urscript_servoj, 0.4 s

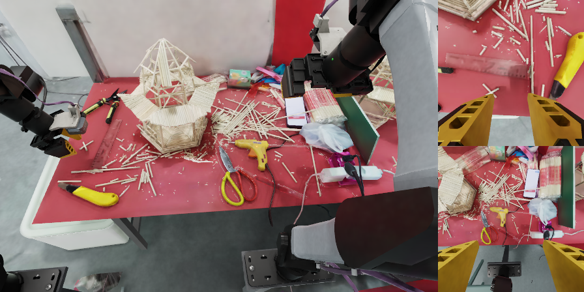R joints -13 77 97 -84 -5 -11, 269 -357 305, 45 -1 -89, -2 -100 1, 93. L joints 0 107 77 -58 22 87, 347 246 76, 3 -38 -92, -100 -4 -1, 48. Camera -83 -118 589, 61 -8 -79, -9 -100 4
servoj([-0.2300, 1.3429, 1.6988, -1.4717, -0.0886, -0.1927]) # right
rq_move(0) # right
servoj([-0.0030, 1.8693, 1.3483, -1.0169, 0.3910, 1.5192]) # left
rq_move(124) # left

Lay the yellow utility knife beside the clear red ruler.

servoj([-0.0639, 1.7073, 1.1409, -1.0721, 0.3582, 1.7503]) # left
rq_move(123) # left
